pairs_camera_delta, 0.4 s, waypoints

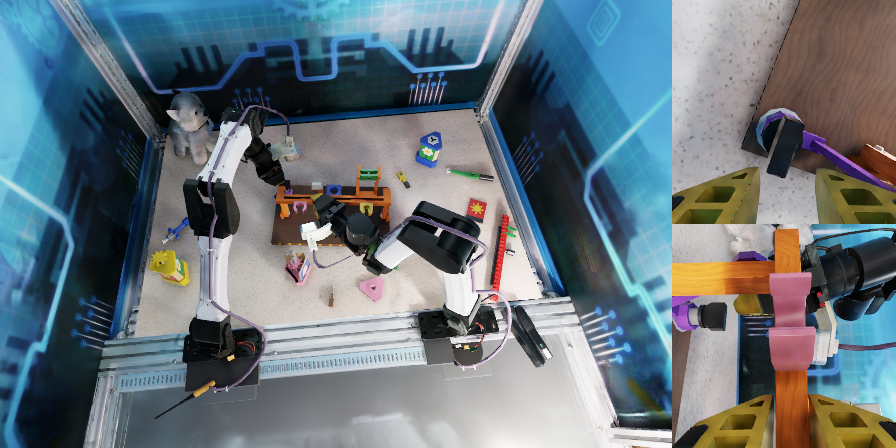R -56 -63 978, -67 -64 37, -2 -48 -87, 14. L -171 -139 1080, 34 46 82, 35 75 -57, 25. Camera 982, -2 -47 -89

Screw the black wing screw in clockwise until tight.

R: position x=+0 y=+1 z=+0 rotation rx=+0.1 ry=+0.0 rz=-0.2 grip=-14 | L: position x=-5 y=+3 z=+7 rotation rx=-16.1 ry=-20.6 rz=-36.0 grip=+1
